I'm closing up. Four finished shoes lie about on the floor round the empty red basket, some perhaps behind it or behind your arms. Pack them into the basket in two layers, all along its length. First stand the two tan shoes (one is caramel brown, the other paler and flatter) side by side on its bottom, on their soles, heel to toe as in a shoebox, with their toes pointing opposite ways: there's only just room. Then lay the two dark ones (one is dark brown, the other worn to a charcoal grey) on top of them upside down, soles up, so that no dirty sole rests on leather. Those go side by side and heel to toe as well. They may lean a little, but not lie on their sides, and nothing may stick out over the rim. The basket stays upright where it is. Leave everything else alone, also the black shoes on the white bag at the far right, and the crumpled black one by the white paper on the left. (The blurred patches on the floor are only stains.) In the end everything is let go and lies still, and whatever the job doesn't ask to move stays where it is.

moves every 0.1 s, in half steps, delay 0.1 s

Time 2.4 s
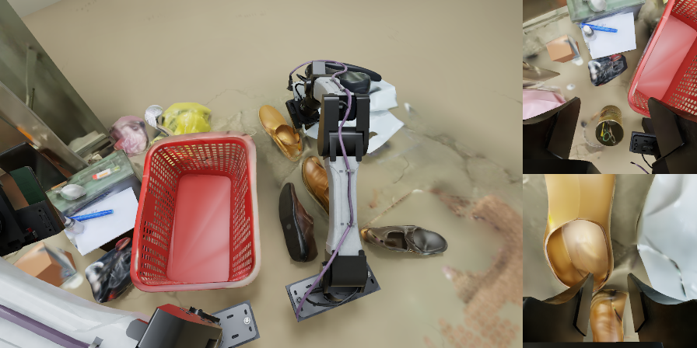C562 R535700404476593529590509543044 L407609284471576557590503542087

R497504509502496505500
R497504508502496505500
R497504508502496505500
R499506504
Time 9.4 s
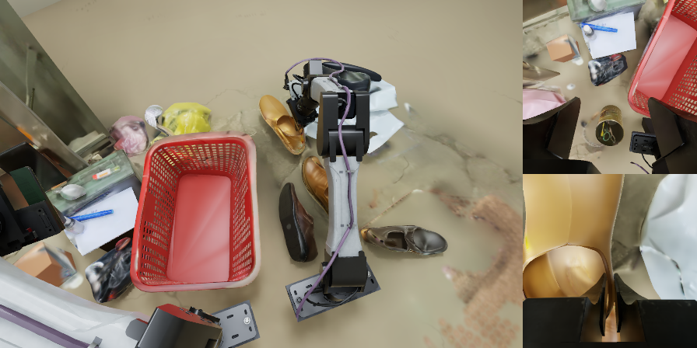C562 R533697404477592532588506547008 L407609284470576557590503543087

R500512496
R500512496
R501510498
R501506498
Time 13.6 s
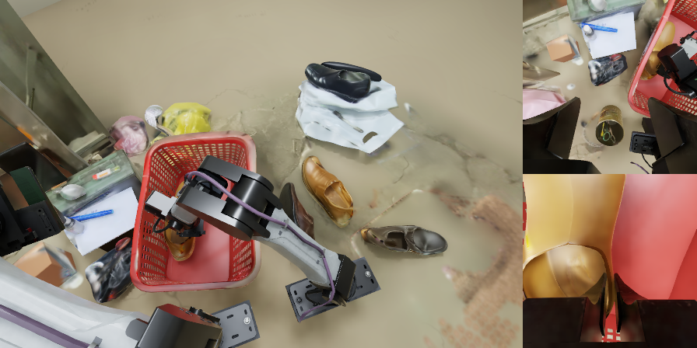C562 R448714313489594531599510505008 L407609284470576557590503543087

R507508515514506497493
R507504515514506497493
R507502515514506497493
R507502515514506497493
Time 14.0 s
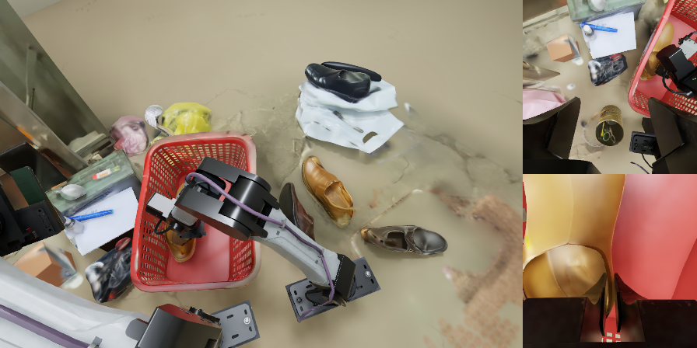C562 R448715313489594531599510505008 L407609284470576557590503543087

R507502515514506497493
R507502515514506497493
R509502516514506497493
R510502514514506497493
R510500514511506498493
R508500512509506499493
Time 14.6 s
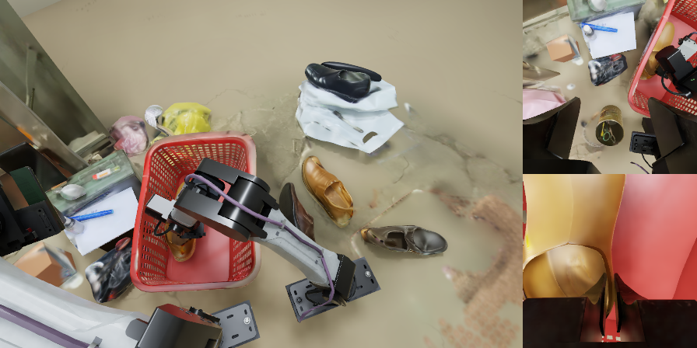C562 R448715313490594534599509505008 L407609284470576557590503543087

R510502508505504498493
R509502503
R511502500
R510502495
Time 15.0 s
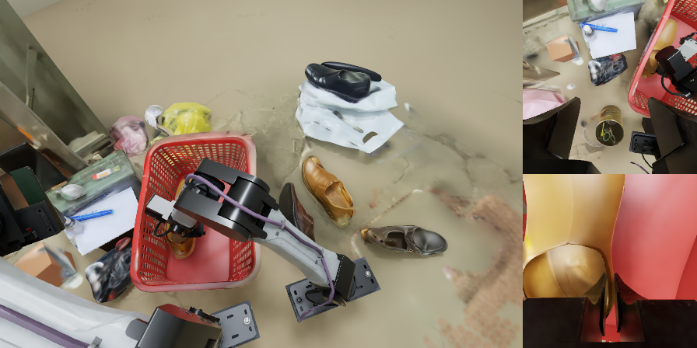C562 R448715315490592538600510503008 L407609284470576557590503543087

R508502496
R505500498
hold
hold
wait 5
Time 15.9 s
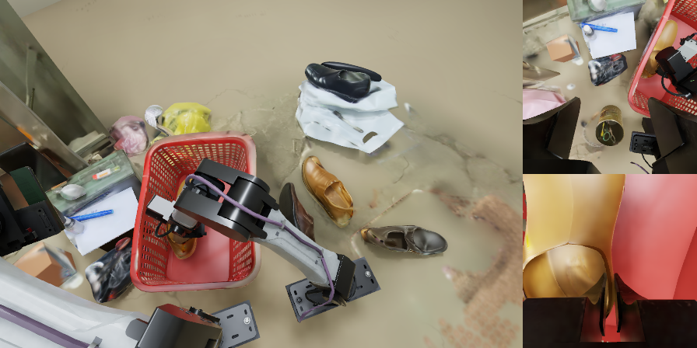C562 R448716315491592538600509503008 L407609284470576557590503543087

hold
hold
hold
hold
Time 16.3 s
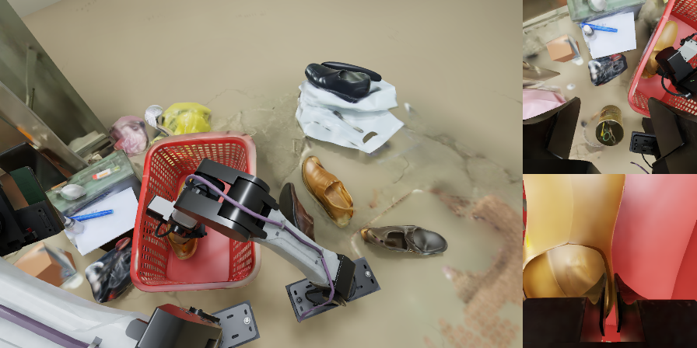C562 R449716315492592537600508503008 L407609284470576557590503543087

R494502500
R490508498501500503493
R489514496
R487518495
R485518494499500502517
R478512496501500503517
R493510491497500497514
R519520477492498486500
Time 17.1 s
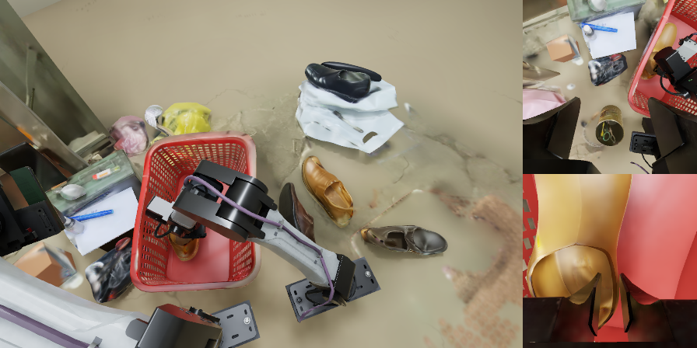C562 R448717315491592537600508503024 L407609284470576557590503543087

R546484462485496482500
R560446447477492481500
R583396454471496481500
R594356464468498484500
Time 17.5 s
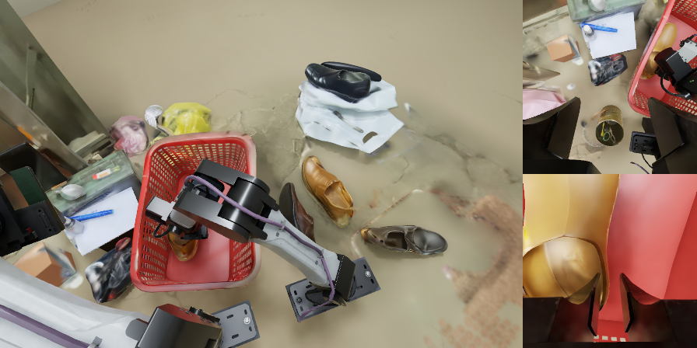C562 R452713312496594534600503503024 L407609284470576557590503543087

R609346465462500482500 L514508492494500493500
R629358462455502477500 L525516484489500490500
R640374449448502474500 L556532497478518485500
R644380440443504475500 L585546512469538484500
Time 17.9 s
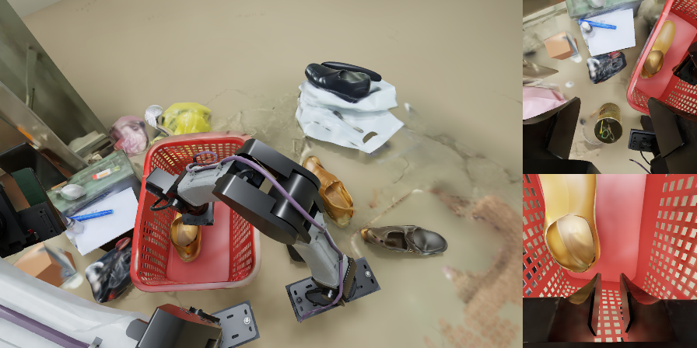C562 R461687313497597524600503498024 L409610283472578556590502543087

R649388438441508480500 L612564533463560478500
R651394438442512485500 L625582537457574471500
R656412442445520493500 L627592532453580470500
R660434442446526497500 L627594525451582471500
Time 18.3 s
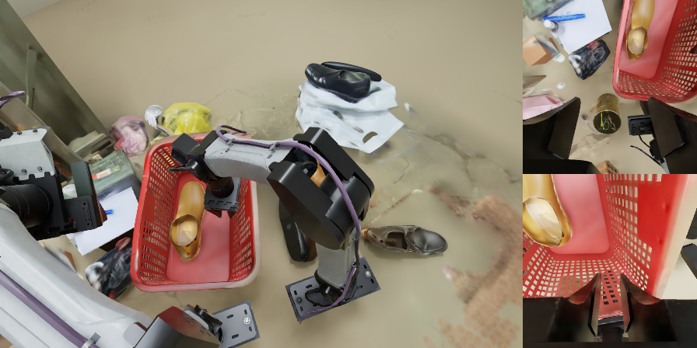C562 R480669312504600506599497488024 L423616290494587548599499514087

R666466442449536500500 L625582518455584477500
R660486448454544504500 L625572514458586480500
R652512464466552511500 L620568510459586483500
R638526483479558518500 L619568508461588485500
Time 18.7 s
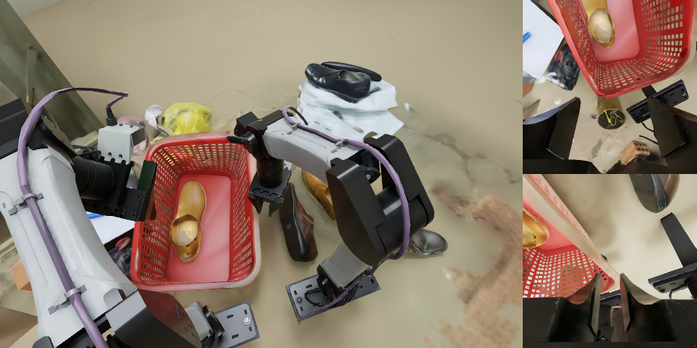C562 R507664311502599488592493462024 L442627299520594528595488471087

R635538488491564518506 L617568507462588488492
R628544494504568518506 L614564508463588491492
R627548496516570514507 L613560512467590492488
R627550502526570510500 L612556516470590495492
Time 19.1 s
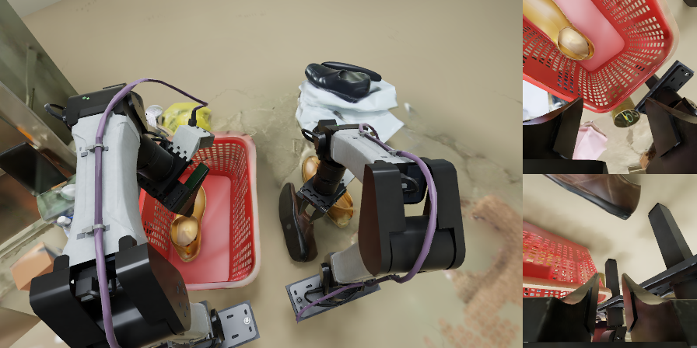C562 R533671309493599485567494426030 L461637306532595502571478433078

R631552508536566500505 L613556518475592497488
R638552513543564494500 L616556521479592499493
R648554510547558483500 L622566522481592499489
R657558507548554473500 L626574527484592498493
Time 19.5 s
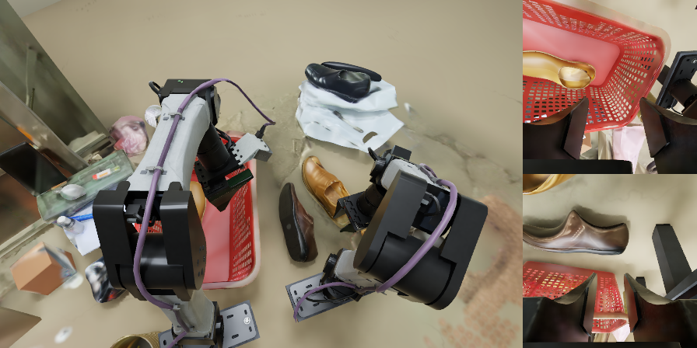C562 R557679308493600502527504404035 L481646313528593478532469411065

R656562498545546463505 L630586535490590498489
R658566492541540458505 L631592544497586497493
R650570485533530457500 L631598544500580494488
R647568482527524455500 L630602540501576492492
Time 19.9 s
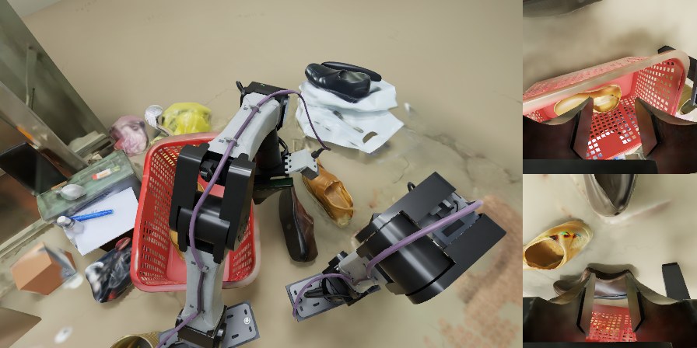C562 R580690302512598517494518402039 L504660321516592464489466407052

R631562486524516458500 L626606534503570491494
R616558487518510462500 L624610529503568491500
R585548501516500469500 L623612526507564488500
R561542514513494477500 L623614526511562487500
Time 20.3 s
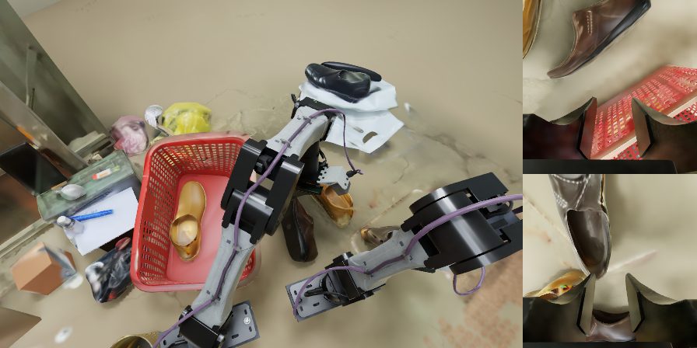C562 R597702296529594518482524405039 L526677329509593464455472415044

R540520523513490481500 L616614521512558485500
R530506522511490487500 L612612520514554484500
R524494522510490489500 L592602521514546486500
R516494519509492493500 L575594521514538486500
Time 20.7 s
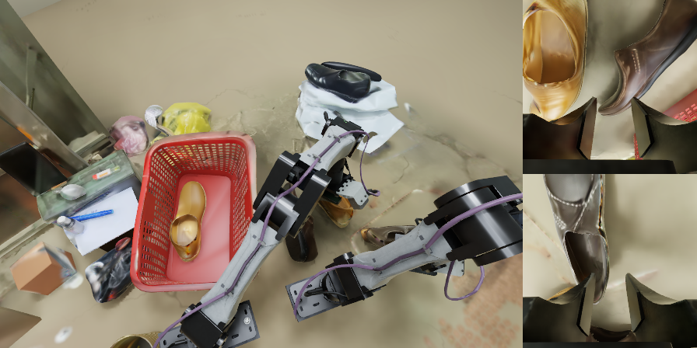C562 R602707296535592520483527405039 L546693334509595470431484429044

R509496516508492495500 L548566520512528490500
R507498515508492496500 L529544515509522493500
R504500512507492498500 L515526506505516498500
R501500509504494500500 L509518499502512501500
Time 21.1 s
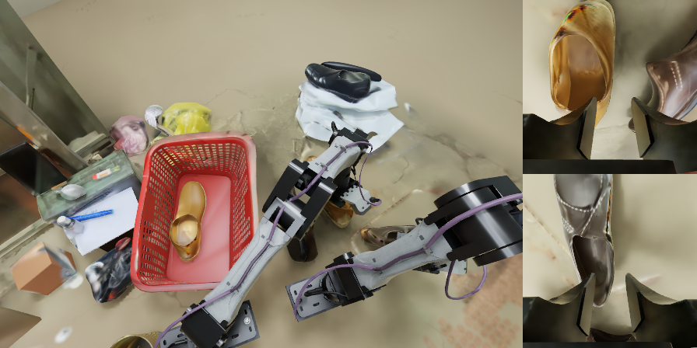C562 R604706298537590522485529406039 L554701339513596476423494437044

R500500504 L500522489499508504500
L495526483496506505500
L492526480493506506500
L491526478493506506500
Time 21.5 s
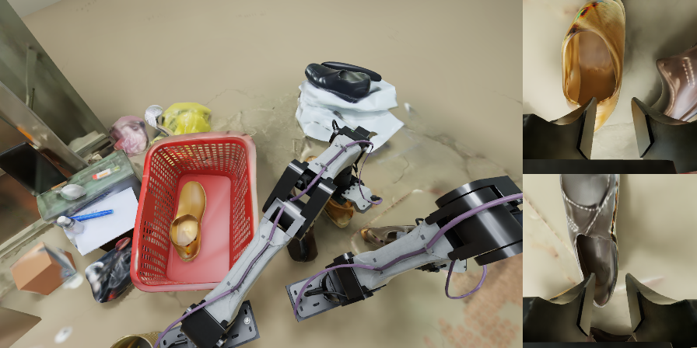C562 R604706299536590525488531406039 L556701341515597478421498438044

L491526478493506508500
L492520480493504506500
L494514483494502504500
L493502489
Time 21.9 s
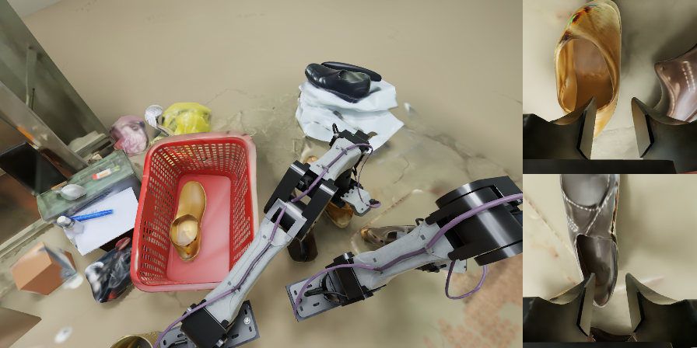C562 R604706299536590525488531406039 L556704339512596477420496440044

L494498493
L495494496
L497494497
L497494497
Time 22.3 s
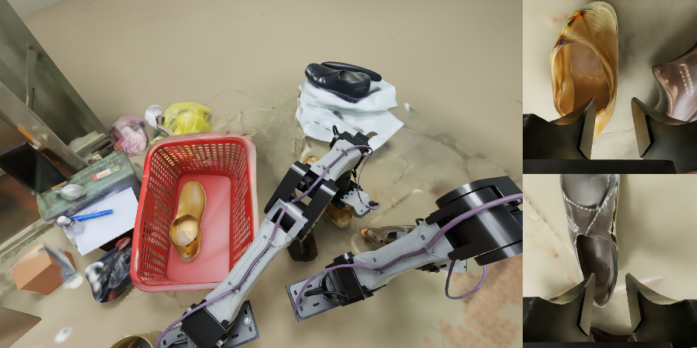C562 R604706299536590525488531406039 L555705338512596476420495440044

L498492499
L498492499
L500492500
L499494502
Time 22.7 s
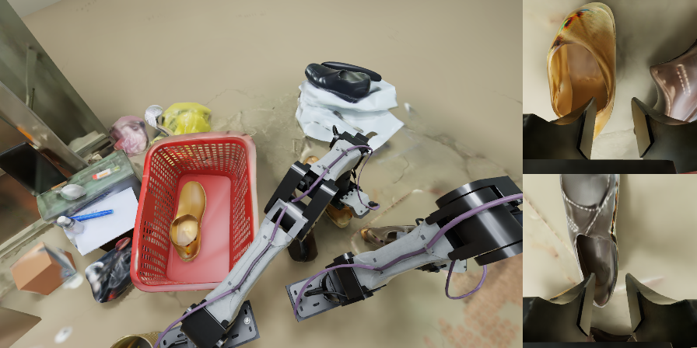C562 R604706299536590525488531406039 L555705338511596475420494440044

L501492503
L503492503
L504492501
L503492503
L503492503
L503494503
L504494501
R519506505508502496500 L505496491497500503500
R543510511516504491500 L507498481493498508500
R538530531514502492500 L507526486495498507500
R525542554514496492500 L506566485496498505500
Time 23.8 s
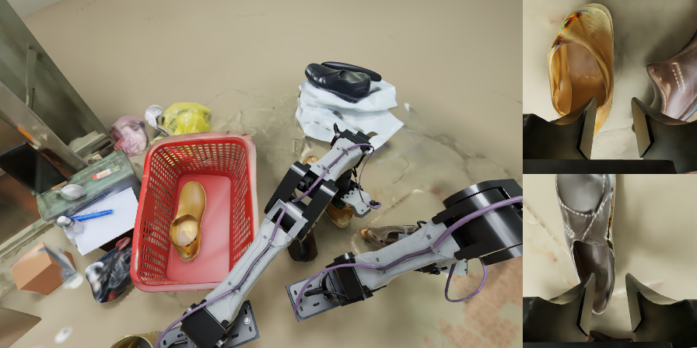C562 R606709298537590525485532406039 L555702338511596475420493440044

R509546550510494495500 L494598476493498508500
R501544539508496496500 L494604483495498507500
R494532517507500498500 L502586494
R484524509504500501500 L509566503503498499500
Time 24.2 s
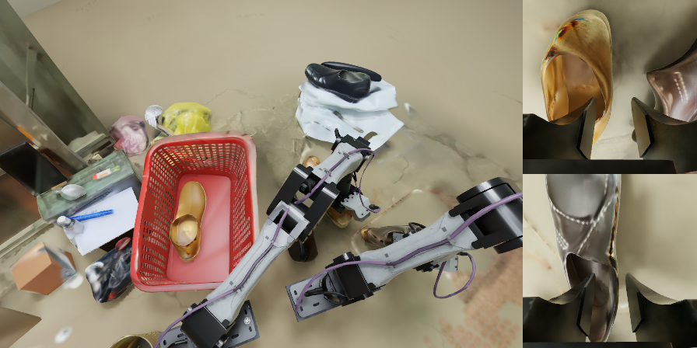C562 R606718302535590527487533407039 L555708335509596472420490441044

R488512508 L511550506
R492502510 L512540509
R494498511 L509538505
R494498511 L508536503
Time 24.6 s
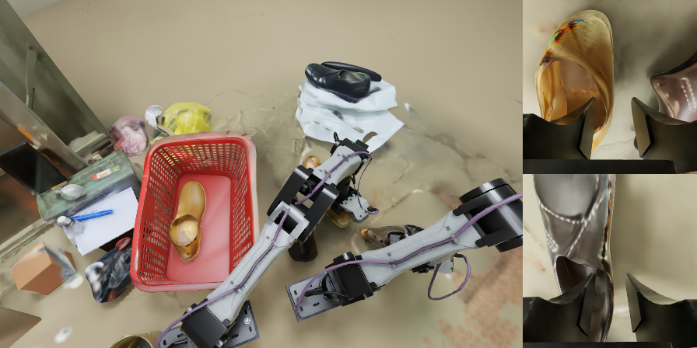C562 R605721301535590527486533407039 L555711336509596473420491441044

R492498510 L508536503
R492498510 L508536501
R490498509 L506532500
R490500505 L506520500
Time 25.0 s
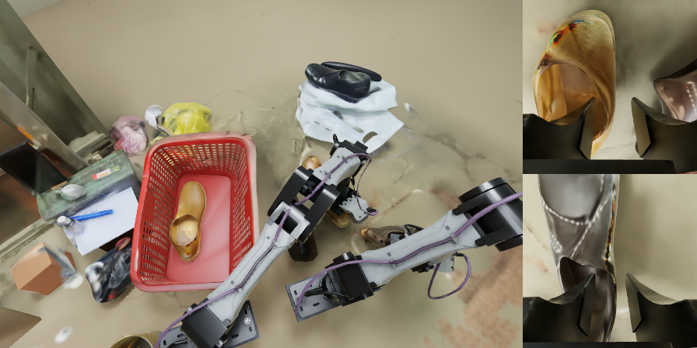C562 R606720302535589528487534407039 L555714336509596473420491440044

R490500503 L507504505
R491500501 L506496507
R496500500 L502496505
hold
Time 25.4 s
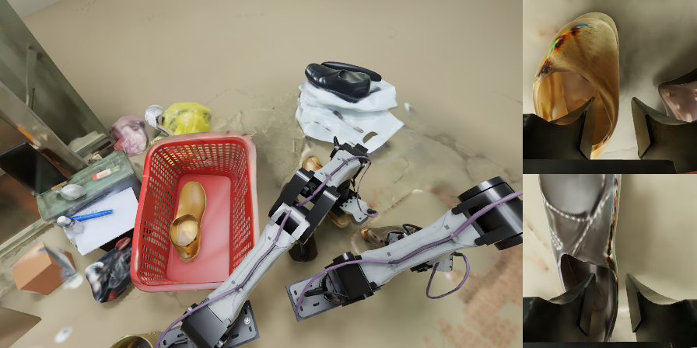C562 R605720303535589528487534407039 L557715336510596474420492440044

L496502499
L496502499
L496502499
L496502499
L496502499
L496500499
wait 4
R500502500500500500460 L496500499499500502460
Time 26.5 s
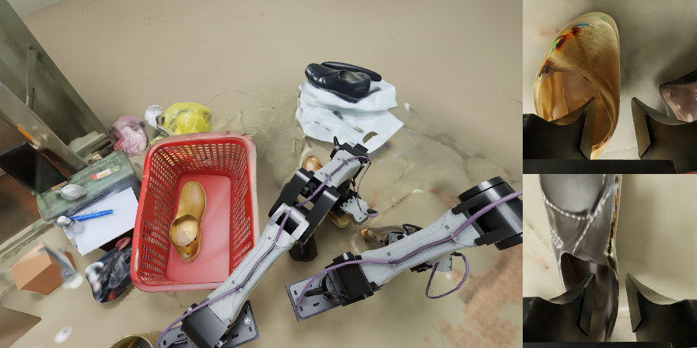C562 R604720303535589529487535407039 L557715336510596474420492440044

R498502499500500500460 L496502499499500502460
R500500500501500498479 L498498499500500500473
R501498498499498497494 L503494503503502499490
R493502495497498501494 L501496503503502499491
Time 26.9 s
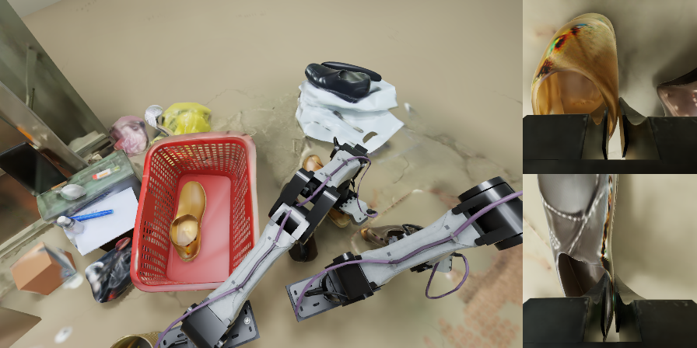C562 R604720303535589529485536408006 L556716336509596473421491440010

R488508493496498505495 L499498502500502500491
R476498489495498509495 L499474502
R465488485493498514495 L497448501
R458468482492498516495 L492424499
R458446480492498516495 L487400495
R489422494497498503495 L489392496
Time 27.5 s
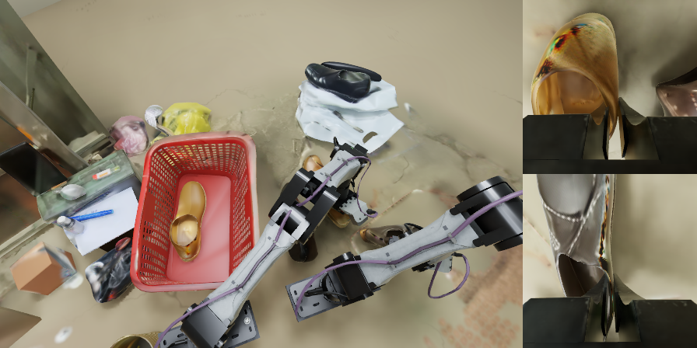C562 R602718302531591528484534407006 L555715335508596472421489440010

R531406509503498486495 L502386507506502496491
R551424517506500479495 L513400517510502491491
R548448515505500481495 L511416517510502491491
R529474508502500488495 L508430514508502495491
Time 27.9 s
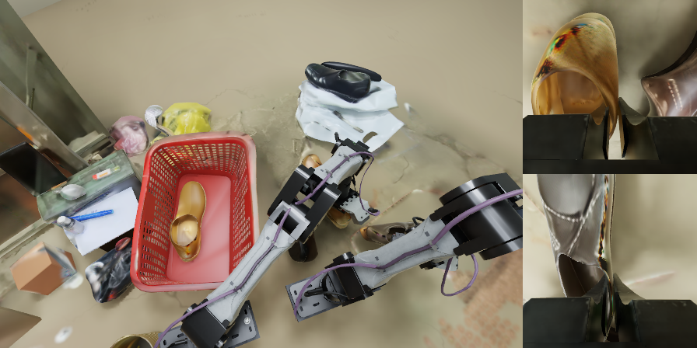C562 R601708302531591528485534407006 L554709333507595471421487440010

R523482506501500492495 L506438513507502494491
R529480508502500488495 L508438514508502495491
R533478510503500486495 L510438514508502495491
R533478510503500486495 L510440514508502495491
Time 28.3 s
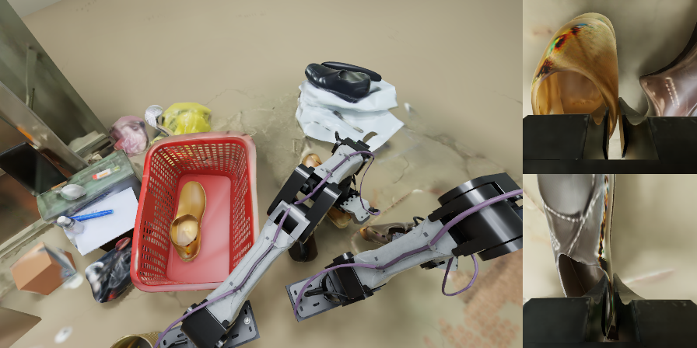C562 R600708302530592527484533407006 L554708333507595470421487440010

R533478510502500488495 L510448514507502494491
R529482508504500489495 L507466511506502496491
R521490508503500492495 L502486505
R509496503
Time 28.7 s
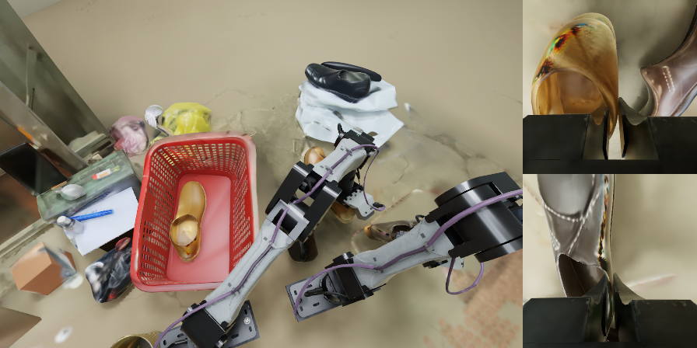C562 R603706303533590528485534407005 L555700335509596473420491440010

R506498502 L497506501
R506498502 L497506501
R506498502 L497506501
R506498502 L498506499
R504498501 L498506499
L498506499
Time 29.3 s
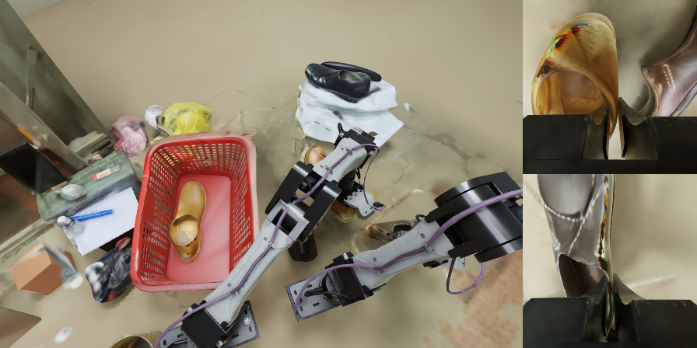C562 R604706303534590528486535407005 L555700335509596474420491441010

L499506502
L501504503
L501504503
L501504503
L501504503
L501504503
L501504503
L501504503
L485472501505484510491
L470442500509470521491
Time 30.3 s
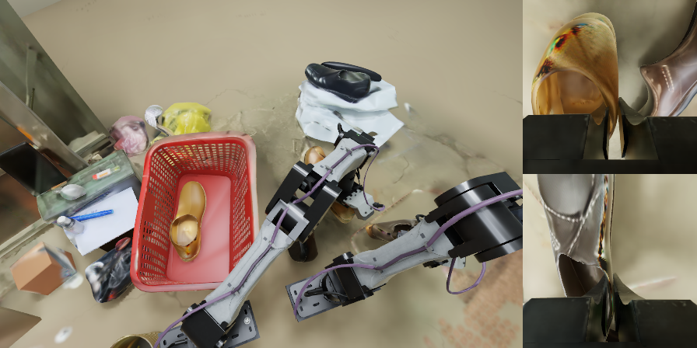C562 R604706303535589529486535407005 L555700335509596474420491441010

L441402504519448528491
L419364506527434536491
L409350522536420528491
L408356543546410521491
